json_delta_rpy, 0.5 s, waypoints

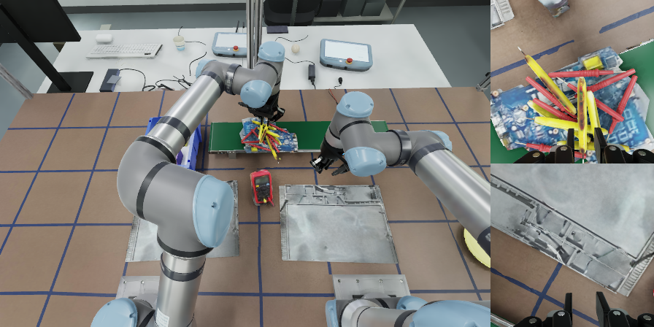R 450 -221 187, 0 0 -100, -49 87 0, 26. L 663 -33 179, 0 0 -100, 35 94 0, 22. Camera 48 39 930, 50 1 -87, -1 -100 -1

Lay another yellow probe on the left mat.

{"right": {"position": {"x": -0.1, "y": 0.2, "z": -0.2}}, "left": {"position": {"x": -40.3, "y": 16.3, "z": -18.5}, "grip": 0.25}}
